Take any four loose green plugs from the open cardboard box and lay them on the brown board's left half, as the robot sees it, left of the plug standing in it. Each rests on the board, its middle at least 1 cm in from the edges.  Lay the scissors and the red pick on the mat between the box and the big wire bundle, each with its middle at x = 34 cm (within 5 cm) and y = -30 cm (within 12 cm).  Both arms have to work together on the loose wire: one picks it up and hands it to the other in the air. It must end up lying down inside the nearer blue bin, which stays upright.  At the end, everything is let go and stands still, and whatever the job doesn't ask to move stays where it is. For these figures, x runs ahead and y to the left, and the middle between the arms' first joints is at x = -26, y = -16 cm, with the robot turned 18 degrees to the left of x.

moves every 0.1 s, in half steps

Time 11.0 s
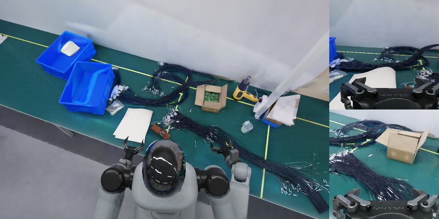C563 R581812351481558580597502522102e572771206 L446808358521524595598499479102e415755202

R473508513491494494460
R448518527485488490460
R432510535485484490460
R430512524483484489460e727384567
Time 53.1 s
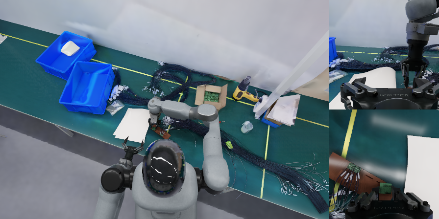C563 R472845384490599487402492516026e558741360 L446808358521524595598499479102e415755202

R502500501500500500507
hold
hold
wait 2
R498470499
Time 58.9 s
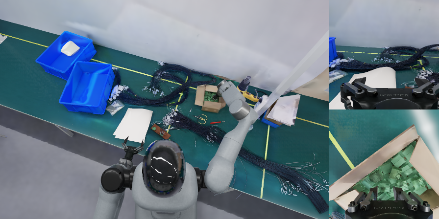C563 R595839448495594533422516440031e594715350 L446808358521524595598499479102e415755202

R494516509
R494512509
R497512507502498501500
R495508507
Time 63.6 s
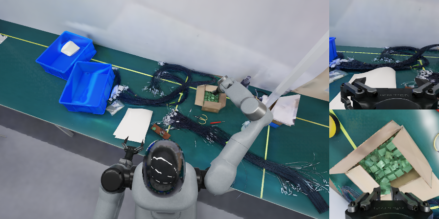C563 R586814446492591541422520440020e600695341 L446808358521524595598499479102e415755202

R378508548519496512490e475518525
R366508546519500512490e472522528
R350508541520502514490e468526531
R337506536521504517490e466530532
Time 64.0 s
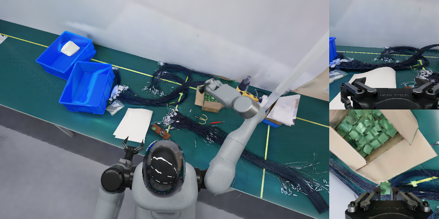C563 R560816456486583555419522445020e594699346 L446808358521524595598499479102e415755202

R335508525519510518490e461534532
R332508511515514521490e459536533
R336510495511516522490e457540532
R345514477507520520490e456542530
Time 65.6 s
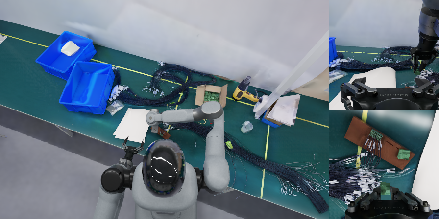C563 R484832394509593536401504515020e562733361 L446808358521524595598499479102e415755202

R478498409482508497490e477522499
R484496433486506497490e483516500
R488496461492502499490e489510500
R491496484e496502500
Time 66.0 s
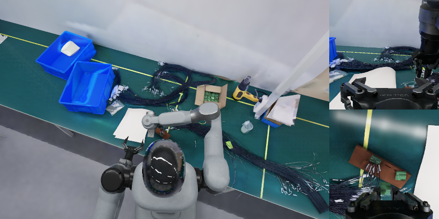C563 R482832383512595528402507518020e559736361 L446808358521524595598499479102e415755202

R496498494
hold
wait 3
R496518488496500500490
R496534479493500501490
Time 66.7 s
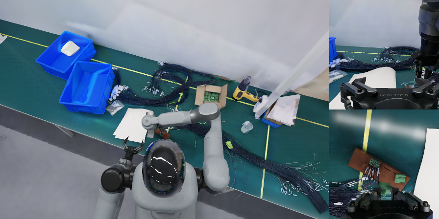C563 R482833382512596527402507518020e559736361 L446808358521524595598499479102e415755202

R496536477e487496501
R499532487e483486504
R502526501
R504524501
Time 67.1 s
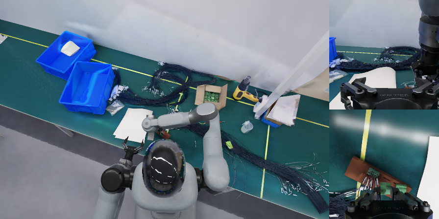C563 R481840378511596525402507518020e557736361 L446808358521524595598499479102e415755202

R501522498
R501518498
R500514500e491494501
R500512500e490492503
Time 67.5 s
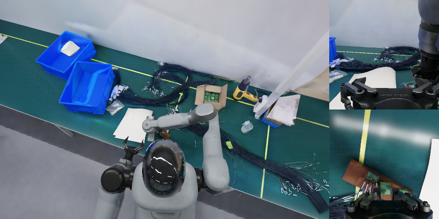C563 R481843378511596525402507518020e556737361 L446808358521524595598499479102e415755202

R501508503
R501510503
R499512502
R500510500
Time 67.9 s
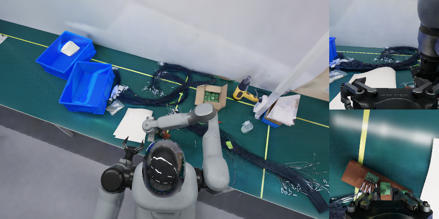C563 R481845378511596525402507518020e555737361 L446808358521524595598499479102e415755202

R500504500
hold
hold
hold
R500502500498500499514
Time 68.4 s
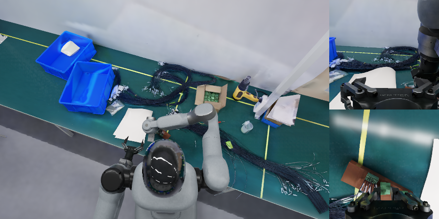C563 R481845378511596525402507518021e555737361 L446808358521524595598499479102e415755202

R500502500498500499508
hold
hold
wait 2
R500468500
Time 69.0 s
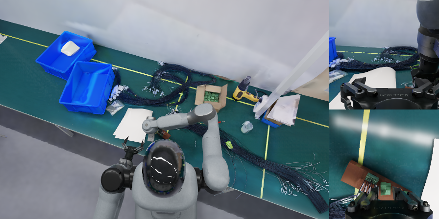C563 R481845378512596524402508518028e555737361 L446808358521524595598499479102e415755202

R500438500
R498422506
R500424504
R499454504e503458503
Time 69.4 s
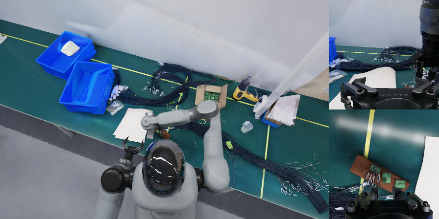C563 R481831378512596524402507518028e557730362 L446808358521524595598499479102e415755202

R499484504e497474501
hold
hold
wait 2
R508500518504500501500e509496499
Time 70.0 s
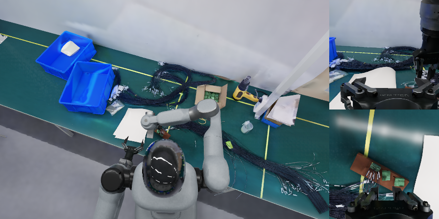C563 R481830379511596525402507518028e558726362 L446808358521524595598499479102e415755202

R531500573509500504500e531484497
R572496643517498505500e563470493
R622484701525498503500e590458484
R670472723525498501500e609450475
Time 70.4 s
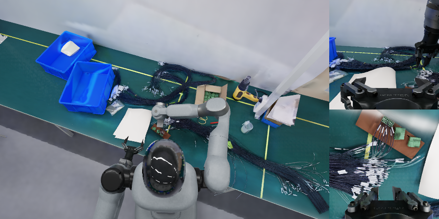C563 R496829409505593537401500513028e570721359 L446808358521524595598499479102e415755202

R717458718522498500500e621446460
R756446690516498498500e627444447
R670464604508504497500e575466463
R678464573504506500500e571470457
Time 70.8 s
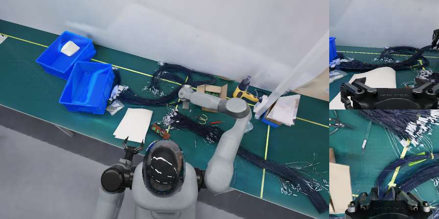C563 R535821439504589545401499510028e591711351 L446808358521524595598499479102e415755202

R713460559e589464439
R694464549501508496500e569476452
R659472516496506500500e555482455
R659472496491502505500e560482446
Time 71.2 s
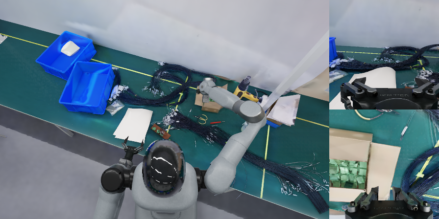C563 R569815445502590543400497509028e603707342 L446808358521524595598499479102e415755202

R695468496496512500500e562482441
R612482489497508503500e536490463
R543494494e515496484
R511498500
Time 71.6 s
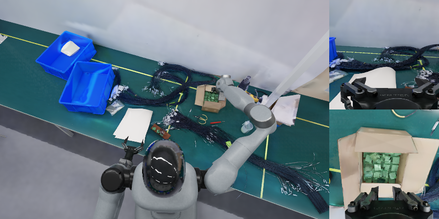C563 R589812444502591541401496514028e611705335 L446808358521524595598499479102e415755202

R504500500
R504500500
R504500500
R504500500
R504500500
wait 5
R497522497492510499506
R491544494486522499506
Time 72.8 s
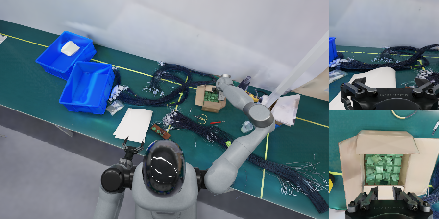C563 R590814443505593537402497520030e608706337 L446808358521524595598499479102e415755202

R484556496484526498500
R485554500484526498500
R487554501482526497500e436528552
R487554501482526497500e432534551
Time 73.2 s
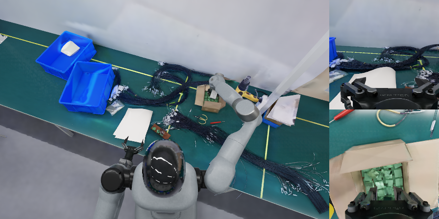C563 R586826442512597522408502539033e598712347 L446808358521524595598499479102e415755202

R496554500483524495500
R498552499484524498500
R497532503492516499500
R498524506496508499500
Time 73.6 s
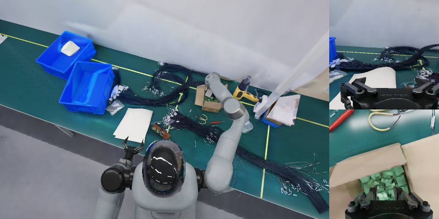C563 R586835442516598511414508551033e587721354 L446808358521524595598499479102e415755202

R500526504496508499500
R497528501496506500500
R497522501497504501500
R499516502498504499500
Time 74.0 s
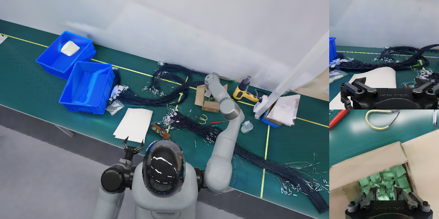C563 R587839442516598508416509554033e584726355 L446808358521524595598499479102e415755202

R496514500
R493514501497502501500
R495510502
R497510501
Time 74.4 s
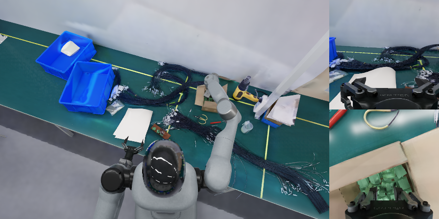C563 R587842442517598507417510555033e581729356 L446808358521524595598499479102e415755202

R496510500
R494510500
R493506501
R495502502
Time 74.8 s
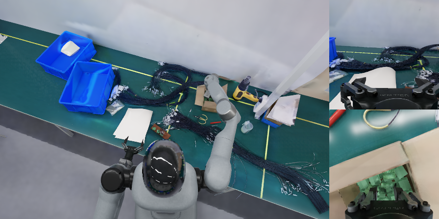C563 R588843442516598507417510555033e581730356 L446808358521524595598499479102e415755202

R493502501
R494502500
R494502500
R496500500
R496500500
hold
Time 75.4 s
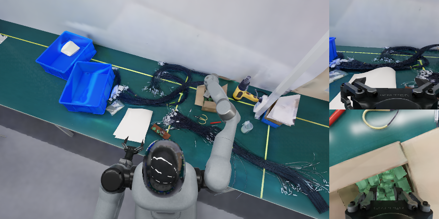C563 R587843442516598507417510555033e581730356 L446808358521524595598499479102e415755202

hold
hold
hold
R500500500500502500480
R500500500500502500480
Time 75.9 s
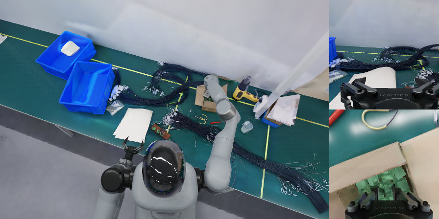C563 R587843442516598507417510555026e581730356 L446808358521524595598499479102e415755202

R500500500500500500486
R502500501500500500489
R502500501500500500489
R502500501500500500489
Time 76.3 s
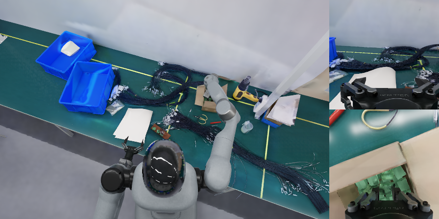C563 R587843442516598507417510555025e581729356 L446808358521524595598499479102e415755202

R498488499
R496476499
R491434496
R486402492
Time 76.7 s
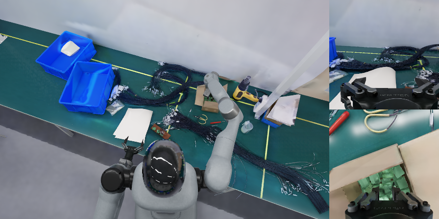C563 R586835441517598506417510555024e583724355 L446808358521524595598499479102e415755202

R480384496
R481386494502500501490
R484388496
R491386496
